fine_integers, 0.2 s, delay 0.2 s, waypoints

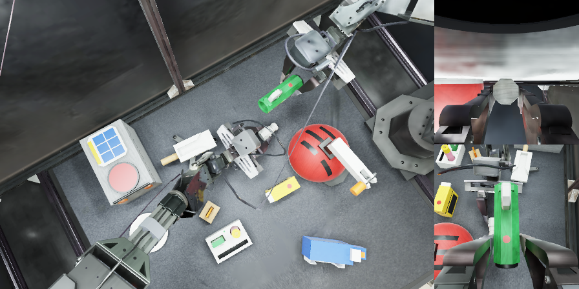R 245 -192 186, -7 61 -79, 99 12 0, 31. L 201 -130 23, 6 -91 -42, 100 7 1, 26. Camera 131 52 753, 15 -8 -99, -51 -86 0
24484,-19248,18574,-17127,-19426,-5894,3132,20067,-13035,2332,14629,15569,-9267,2613

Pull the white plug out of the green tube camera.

24546,-19306,18567,-17100,-19438,-5870,0,20356,-12779,1966,14501,15810,-9143,58
